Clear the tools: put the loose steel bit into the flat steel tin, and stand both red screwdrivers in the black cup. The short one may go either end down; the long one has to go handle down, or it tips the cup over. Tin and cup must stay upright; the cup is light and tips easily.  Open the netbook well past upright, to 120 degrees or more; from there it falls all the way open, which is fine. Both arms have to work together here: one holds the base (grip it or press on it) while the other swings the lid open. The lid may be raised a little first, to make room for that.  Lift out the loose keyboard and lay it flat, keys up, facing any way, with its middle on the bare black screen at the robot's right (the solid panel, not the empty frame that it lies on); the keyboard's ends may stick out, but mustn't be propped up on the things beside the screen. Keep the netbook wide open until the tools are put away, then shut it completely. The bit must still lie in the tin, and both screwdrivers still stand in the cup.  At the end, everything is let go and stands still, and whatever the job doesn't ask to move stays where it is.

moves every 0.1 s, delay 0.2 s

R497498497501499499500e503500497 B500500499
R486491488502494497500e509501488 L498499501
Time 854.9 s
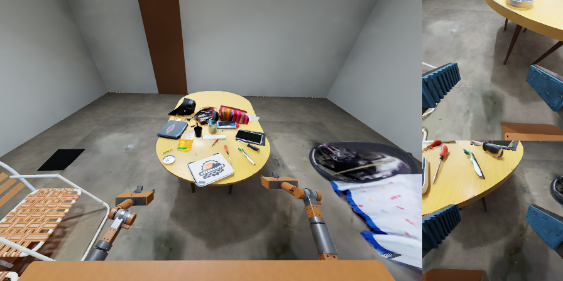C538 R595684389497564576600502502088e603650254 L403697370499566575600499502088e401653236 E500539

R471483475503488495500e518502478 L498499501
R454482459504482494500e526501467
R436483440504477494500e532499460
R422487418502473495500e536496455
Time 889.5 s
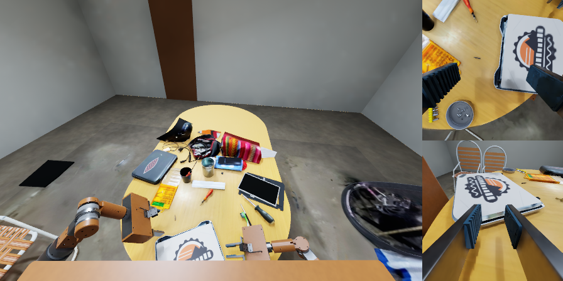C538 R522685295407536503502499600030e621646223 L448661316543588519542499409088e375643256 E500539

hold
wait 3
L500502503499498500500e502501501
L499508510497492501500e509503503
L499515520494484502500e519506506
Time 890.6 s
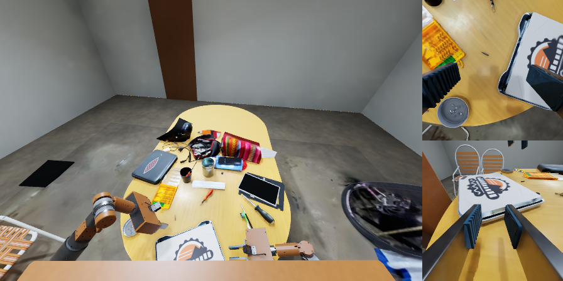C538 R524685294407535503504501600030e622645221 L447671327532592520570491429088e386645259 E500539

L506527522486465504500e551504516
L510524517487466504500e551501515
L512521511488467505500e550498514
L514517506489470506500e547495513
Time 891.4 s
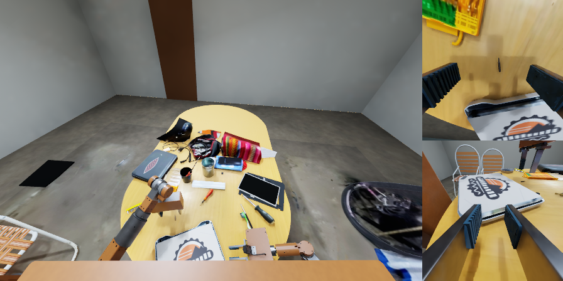C538 R524685294407535503504501600030e622645221 L453688337503600503598496517088e422645269 E500539

L503501500e506498502
hold
hold
hold
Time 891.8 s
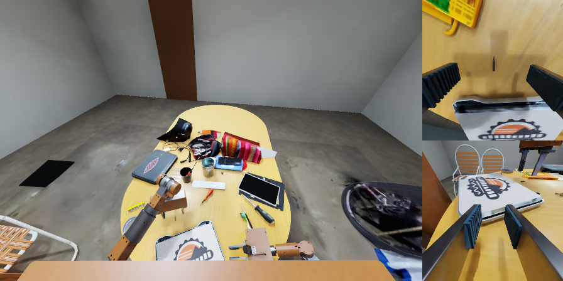C538 R524685294407535503504501600030e622645221 L455689337501600500597499524088e427644270 E500539

hold
L500503500500500500460
L501506500499500500460
L501507499499500500460
L500507499500500500460
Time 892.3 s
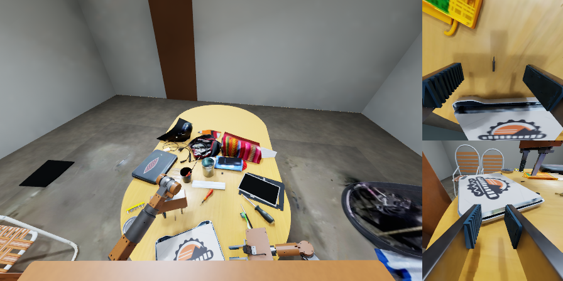C538 R524685294407535503504501600030e622645221 L455690337501600500597499524067e427644270 E500539

L500508499500500500464
L501508499500500500476
L501507499500500500489
L500507499
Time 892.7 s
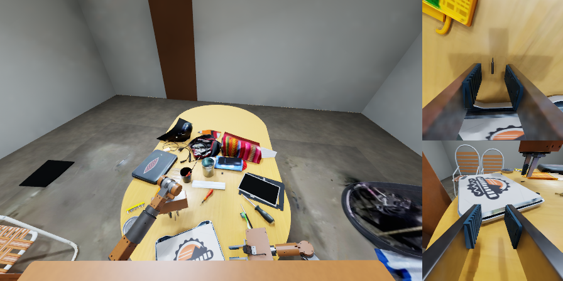C538 R524685294407535503504501600030e622645221 L456693337502600500597499524019e427644270 E500539

L499511500
L500514500
L500509499
L500505499
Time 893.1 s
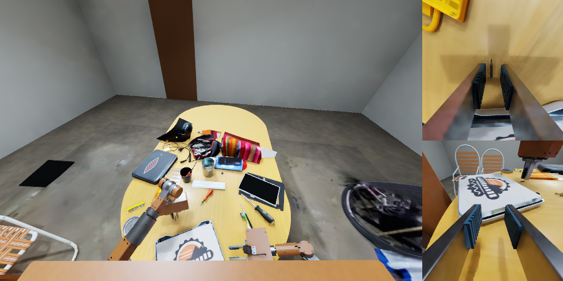C538 R524685294407535503504501600030e622645221 L456697337502600500597498524018e427645269 E500539

L500504500
L500504500
L500504500
L499502500500499500482
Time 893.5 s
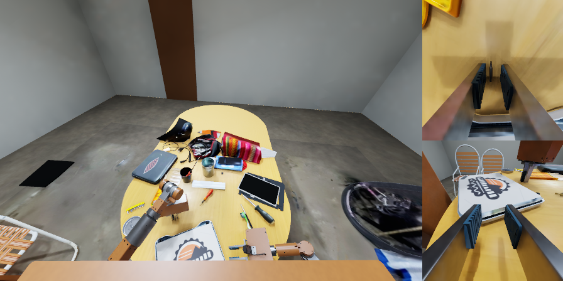C538 R524685294407535503504501600030e622645221 L456699337502600500597498524018e426645268 E500539

L500501500500499500482
L500500499500500500491
hold
hold
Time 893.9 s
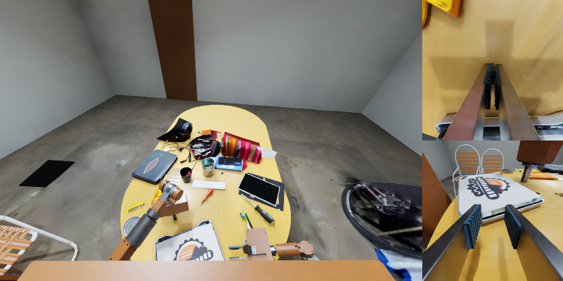C538 R524685294407535503504501600030e622645221 L456700337501600500597499525003e426645268 E500539

hold
L500495500
L500488500
L501486501
L501486501
L500485501
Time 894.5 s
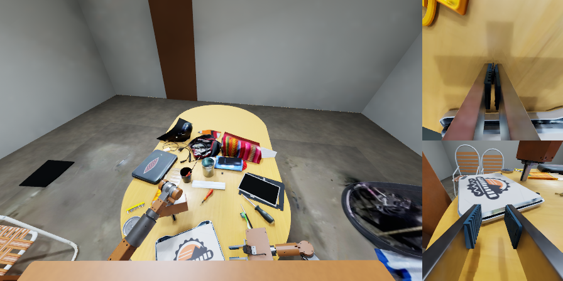C538 R524685294407535503504501600030e622645221 L455697336501600500597499525003e427645268 E500539

L500485501
L501486501
L501486501
L500492501
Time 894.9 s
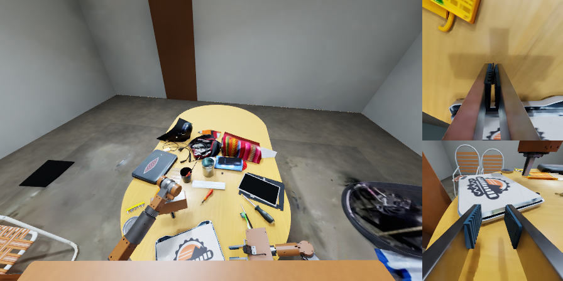C538 R524685294407535503504501600030e622645221 L455691336501600500597499525003e427644270 E500539

L500497501
hold
hold
L495499499501500500498e497501498
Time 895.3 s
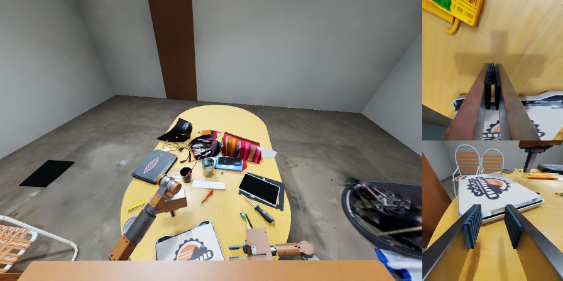C538 R524685294407535503504501600030e622645221 L455689337501600500597499525003e427645269 E500539

L479496497504501501498e487506489
L462492493508502501498e476511478
L451489488510503502498e468513470
L448486485510503502498e467511469
L455486485508502502498e471508472
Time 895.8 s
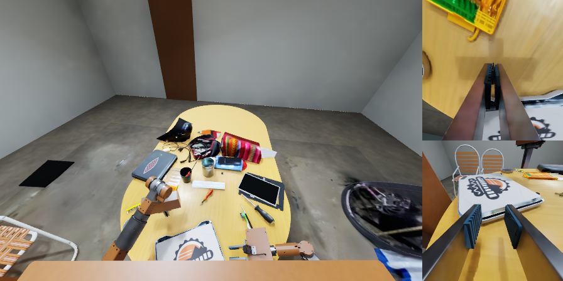C538 R524685294407535503504501600030e622645221 L442684335500599511598497522003e420647263 E500539

L471490489505501502498e482504482
L489496495e493501493
L498499499
hold
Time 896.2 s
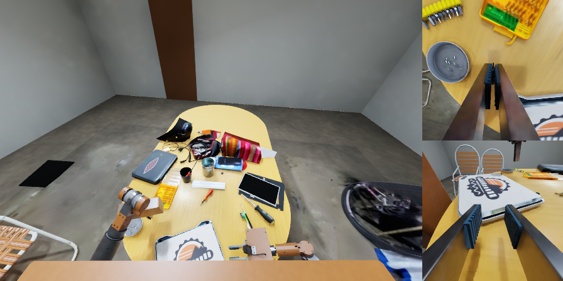C538 R524685294407535503504501600030e622645221 L429680330498598518598498520003e411650255 E500539

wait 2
L492505498501500500498e492501492
L472515494505501500498e474503471
L450522487509502502498e456502448
L439518481511503503498e447496437
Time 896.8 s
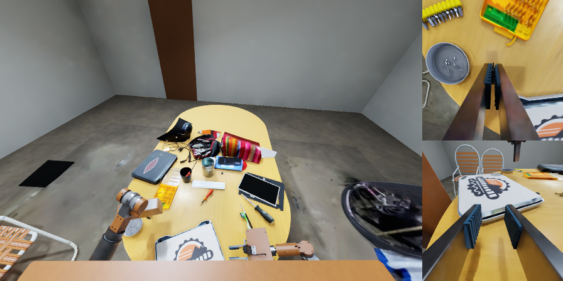C538 R524685294407535503504501600030e622645221 L425683331499597523598496519003e405650248 E500539

L444510481510504504498e450491442
L463504486506503504498e466491462
L485501493e486495485
L497500498
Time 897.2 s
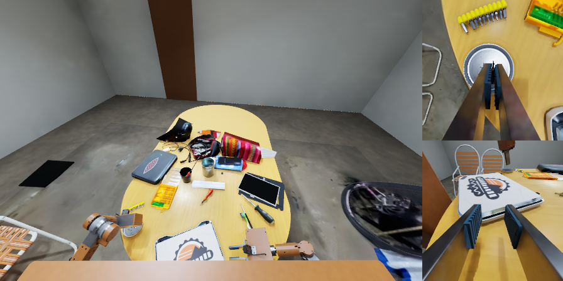C538 R524685294407535503503501600030e622645221 L403688324495593536599500514003e389649230 E500539

hold
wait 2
L503505501
L505511502
L506513502
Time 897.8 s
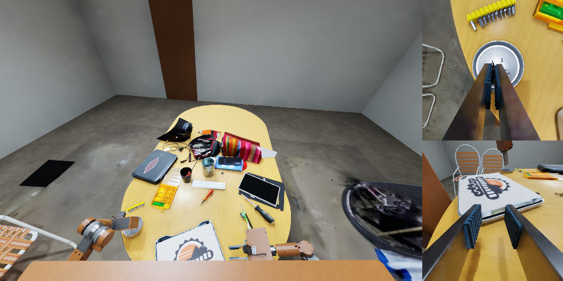C538 R524685294407535503504501600030e622645221 L403688324495593537599500514003e387648227 E500539

L505508501
L502509500
L500511500
L500508499
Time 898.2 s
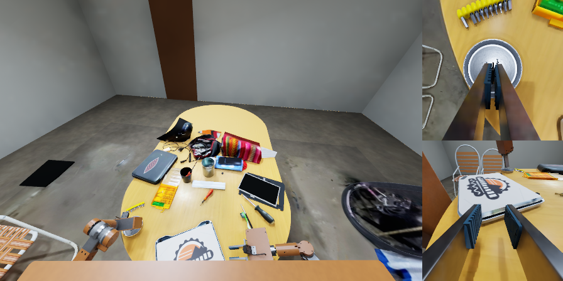C538 R524685294407535503504501600030e622645221 L405692325496593537599499513003e388648226 E500539

L500505499
L500505500
L500504500500500500516
L500501500500500500516
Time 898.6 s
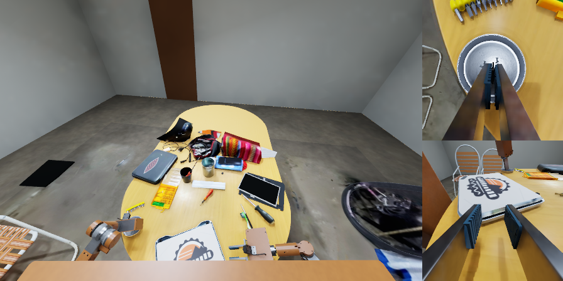C538 R524685294407535503504501600030e622645221 L405695325496593537599500513003e388648225 E500539

L500500500500500500511
hold
hold
hold
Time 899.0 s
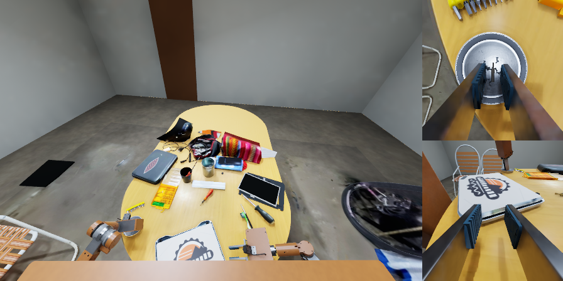C538 R524685294407535503504501600030e622645221 L405695325496593537599500513018e388648225 E500539

L500494500
L500488500
L500489501
L500489501500500499540
L500487500500500499540
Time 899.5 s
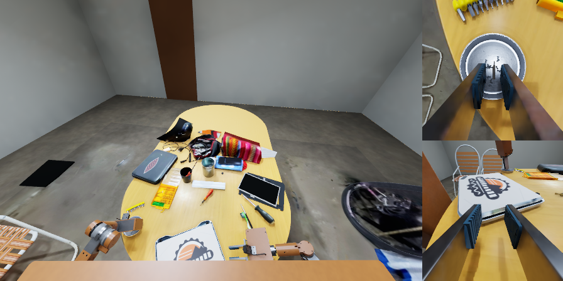C538 R524685294407535503504501600030e622645221 L404693324495593537599500514018e388648226 E500539

L500486501501500500540
L500486501501500500530
L500488501500500500518
L500493501500500500506
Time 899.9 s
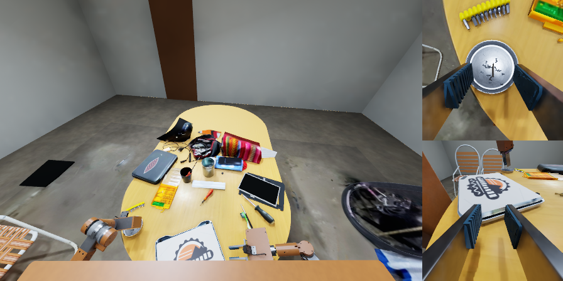C538 R524685294407535503504501600030e622645221 L405687324496593537599499514064e388648228 E500539

L500498501
hold
hold
L510503505499502500500e508502508
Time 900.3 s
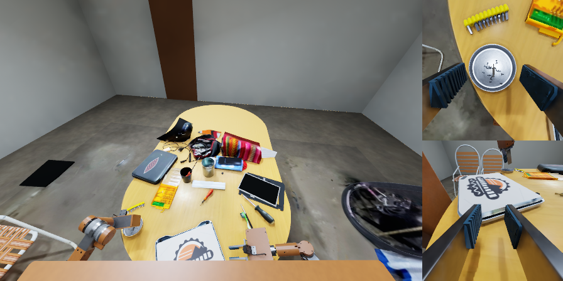C538 R524685294407535503504501600030e622645221 L405685325496593537599499514070e391649232 E500539

L535511520497507500500e526507527
L567514538495513499500e546508550
L590506550495518499500e559503566
L597493552497520500500e562495570
L586484545499519501500e554489560
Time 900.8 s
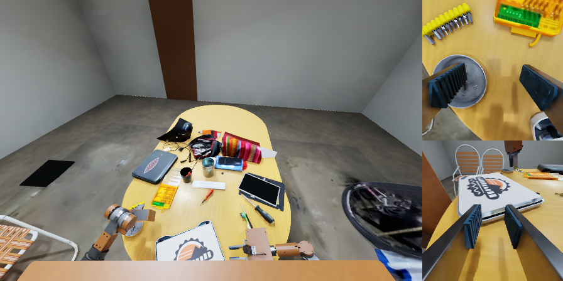C538 R524685294407535503504501600030e622645221 L429690338502595531600499496070e404650246 E500539

L557485529500513501500e535489539
L523492512500505500500e515495516
L504498502
hold
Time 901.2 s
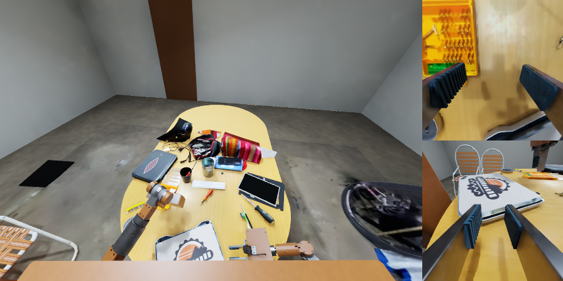C538 R524685294407535503504501600030e622645221 L455685350507595529597500476070e420647264 E500539

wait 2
L504501503e502499503
L514502510499503500500e508496511
L527504518499506500500e514491521
L540504527499508500500e520486530
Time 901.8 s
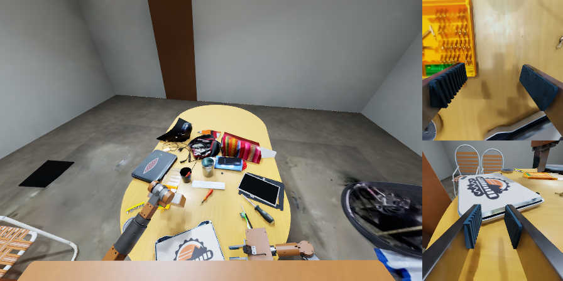C538 R524685294407535503504501600030e622645221 L455686351507596528597500476070e422646266 E500539

L548504531498510500500e525481537
L553501532498511500500e529475540
L554498530498511500500e530471541
L553496527497511500500e530468539
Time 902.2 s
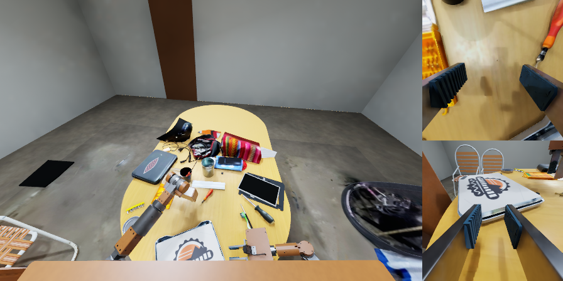C538 R524685294407535503504501600030e622645221 L475689363510597523592499462070e432639280 E500539

L549494523498510501500e529466536
L543492519499509501500e526467530
L534493514499508502500e522471524
L524494509499506502500e517476518
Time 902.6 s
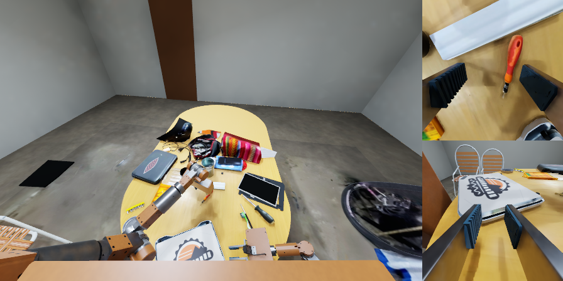C538 R524685294407535503504501600030e622645221 L495688373513597518585498448070e443627294 E500539

L514496505499503501500e510486510
L505498502e504494504
L501499501
hold
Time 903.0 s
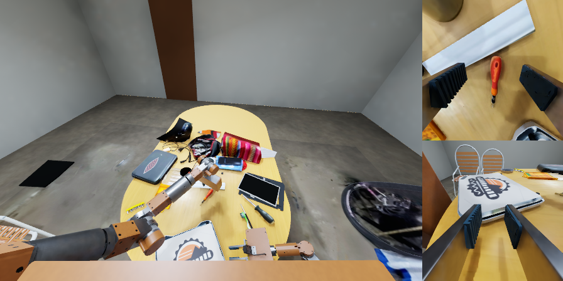C538 R524685294407535503504501600030e622645221 L502686375512598516582499443070e448620299 E500539

hold
hold
L501504499500502500463
L501507498499503500463
L500509498499503501472
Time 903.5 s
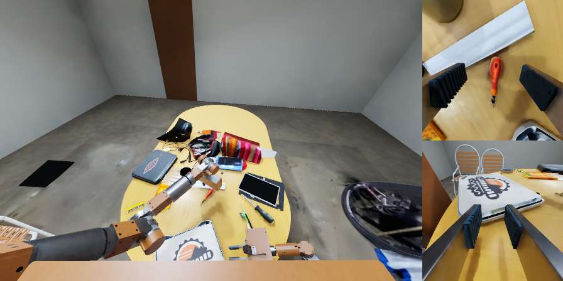C538 R524685294407535503504501600030e622645221 L503687375513598516582499442061e448619300 E500539

L500509498499503501485
L501509497
L501508498499502500500e493498506
L501509498499503501500e493497507
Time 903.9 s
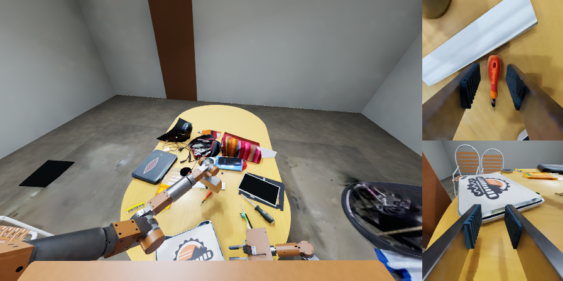C538 R524685294407535503504501600030e622645221 L503690374512598514580499439033e448619300 E500539

L499509499500503501500
L500511499
L499513500
L499513499
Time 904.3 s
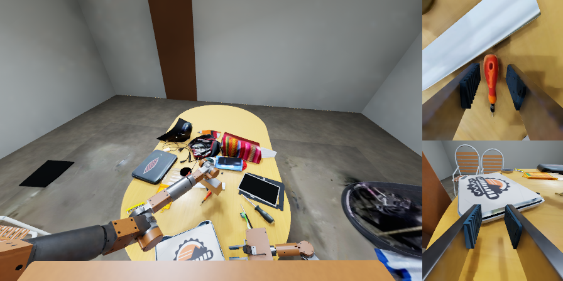C538 R524685294407535503504501600030e622645221 L504693374513598513577499437033e447618302 E500539

L500510499
L500507500e497497505
L500503500500500500467e497497505
L498500501500501501467
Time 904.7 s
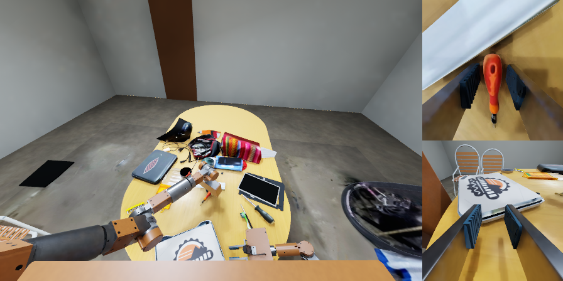C538 R524685294407535503504501600030e622645221 L504699373513598513577498436033e447618302 E500539

L500500500500500501477
L500500500500500500479
L500500500500500500479
L500500500500500500479
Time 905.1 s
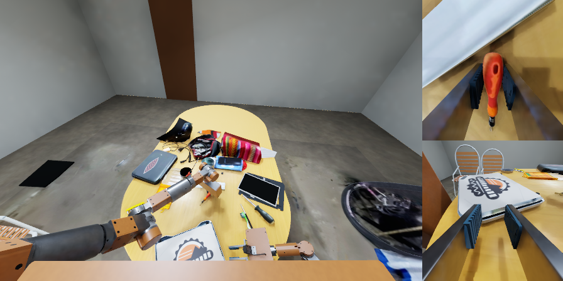C538 R524685294407535503504501600030e622645221 L503699373512598513577499436021e446618303 E500539

L500494500
L500488500
L500486500
L500486500
L500491501
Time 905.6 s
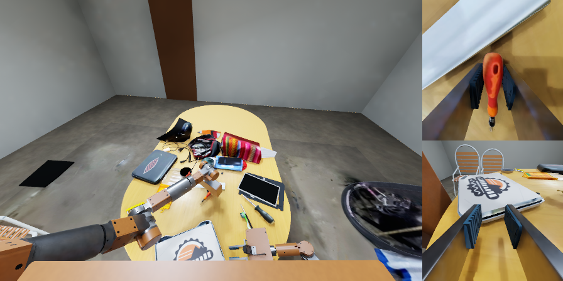C538 R524685294407535503504501600030e622645221 L504695373512598513577499436021e446618303 E500539

L500491501
L500488500
L501486500e494498506
L501486500e493497507
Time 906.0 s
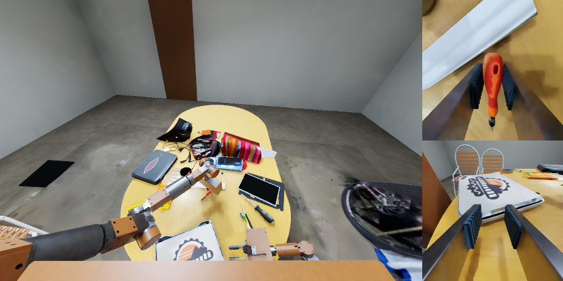C538 R524685294407535503504501600030e622645221 L504690373512598513577499436021e445618303 E500539

L498491502
L499497501
L500500500
hold
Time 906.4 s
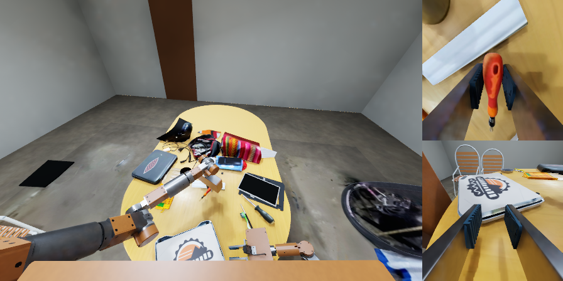C538 R524685294407535503504501600030e622645221 L504687373512598513577499436021e443617305 E500539

hold
L497499503e496501501
L488498510502499498490e485505502
L477495519505497495490e470510502
L466492524507497494490e456513503
L457488526509497493490e445513503
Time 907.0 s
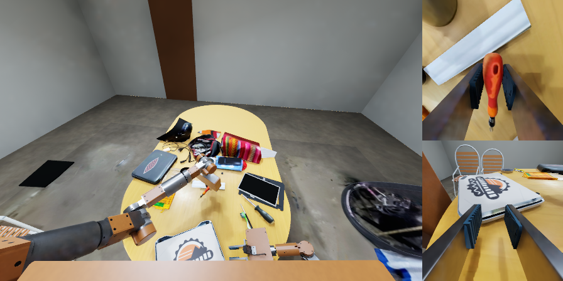C538 R524685294407535503504501600030e622645221 L499685378516597517578498437021e436619306 E500539

L451482525510497492490e436511501
L447478519510499492490e430508498
L447472512510501493490e427503495
L450469504510502493490e427498492
